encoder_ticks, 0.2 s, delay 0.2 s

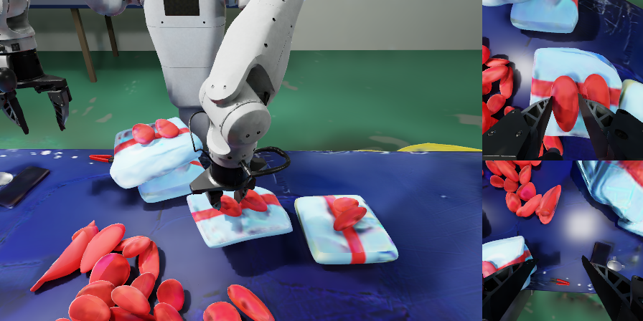R joints -105 56 88 -120 160 40 -16, 346 -276 233, 11 5 -99, 1 -100 -4, 81. L joints 162 80 -119 -61 -43 -40 -60, 466 122 124, -23 -8 -97, -46 89 4, 41. Camera 968 153 597, -81 0 -59, -1 100 0
848,2688,3053,679,3868,2507,1864,81,3889,2958,696,1355,1563,1598,1370,41

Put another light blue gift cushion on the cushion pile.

848,2688,3053,679,3868,2507,1864,82,3745,2900,690,1212,1436,1789,1341,0
